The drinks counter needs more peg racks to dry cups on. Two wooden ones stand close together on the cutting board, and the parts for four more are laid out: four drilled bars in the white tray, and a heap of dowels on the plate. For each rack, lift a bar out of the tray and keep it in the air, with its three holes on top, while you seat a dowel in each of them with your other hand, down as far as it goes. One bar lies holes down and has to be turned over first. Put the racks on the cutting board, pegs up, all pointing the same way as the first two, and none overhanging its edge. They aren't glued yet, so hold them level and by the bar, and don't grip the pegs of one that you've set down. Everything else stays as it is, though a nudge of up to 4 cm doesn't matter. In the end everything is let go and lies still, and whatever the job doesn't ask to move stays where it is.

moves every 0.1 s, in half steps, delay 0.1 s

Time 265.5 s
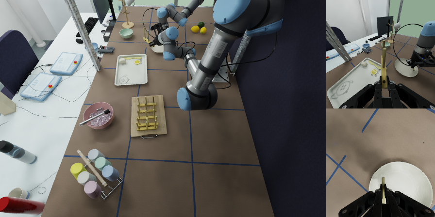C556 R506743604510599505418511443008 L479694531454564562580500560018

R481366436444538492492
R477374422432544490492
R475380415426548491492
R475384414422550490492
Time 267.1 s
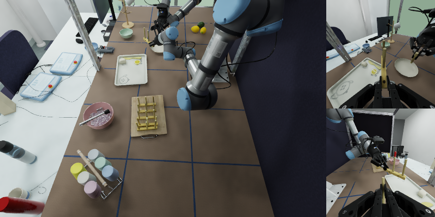C556 R493688563480534408402501522008 L479694531454564562580500560018

R464390408414552487492
R457408398426544489492
R449426389438538490492
R448454393459526492492
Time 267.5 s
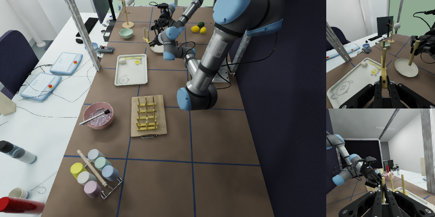C556 R489674552461504408409516539008 L479694531454564562580500560018

R450474400474516495492
R460490422487508496492
R471498442494504498492
R482502463
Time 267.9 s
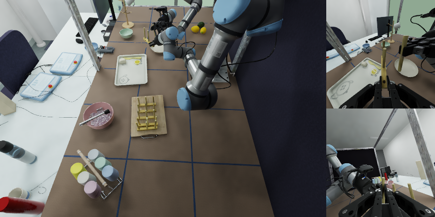C556 R483670540453492412413524544008 L479694531454564562580500560018

R490504478
R493504488
R495504494
R499504498
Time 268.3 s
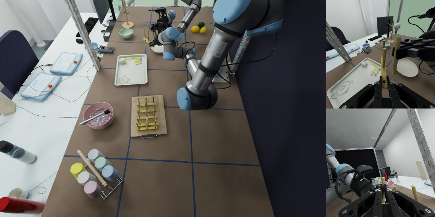C556 R481670536453492412414524544008 L479694531454564562580500560018

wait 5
R496500499
R492500493
R483502487502498499492
R475502480
